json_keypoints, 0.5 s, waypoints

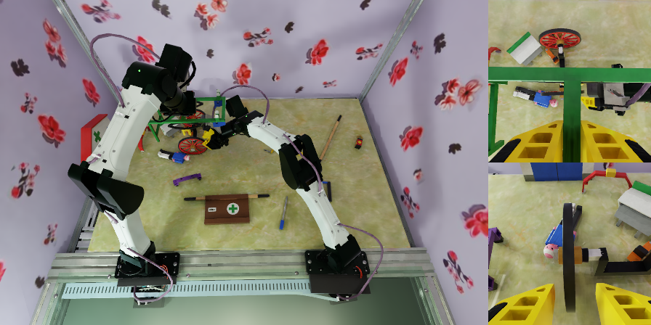R 441 139 87, -6 86 -50, 100 7 -1, 32. L 409 173 295, 49 0 -87, 1 -100 0, 12. Camera -106 -5 847, 50 -1 -86, -1 -100 0
{"right": {"points": [449.1, 35.2, 146.9, 415.2, 137.0, 87.1, 467.6, 140.6, 86.6]}, "left": {"points": [350.8, 172.2, 399.7, 409.3, 156.7, 294.8, 409.0, 188.7, 294.8]}}

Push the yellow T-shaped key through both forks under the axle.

{"right": {"points": [448.7, 39.6, 145.9, 413.7, 140.8, 85.3, 467.2, 144.8, 84.9]}, "left": {"points": [350.9, 172.1, 399.8, 409.4, 162.7, 295.0, 409.1, 182.7, 295.0]}}
